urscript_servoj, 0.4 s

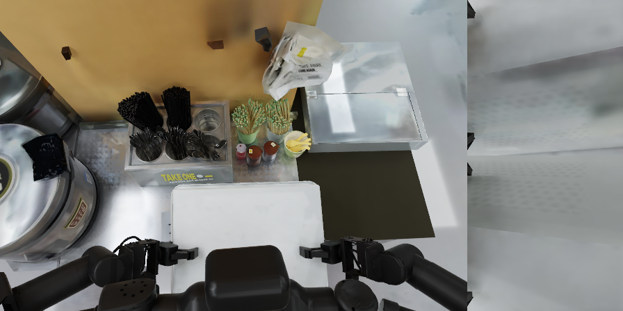R joints 121 -65 -83 -150 76 -25 2, 170 -224 223, 26 58 -77, -21 81 54, 107. L joints -39 105 -78 -152 -71 -19 -13, 181 172 224, 23 -59 -77, 26 80 -54, 107. Camera 62 10 1297, 38 0 -93, -4 -100 -2
servoj([2.1173, -1.1358, -1.4470, -2.6154, 1.3207, -0.4396, 0.0431]) # right
rq_move(0) # right
servoj([-0.6868, 1.8290, -1.3567, -2.6568, -1.2323, -0.3393, -0.2320]) # left
rq_move(0) # left

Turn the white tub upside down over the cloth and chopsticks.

servoj([2.1163, -1.2572, -1.4668, -2.6042, 1.2112, -0.4597, 0.1209]) # right
rq_move(1) # right
servoj([-0.6948, 1.8189, -1.3238, -2.5917, -1.1667, -0.4267, -0.1525]) # left
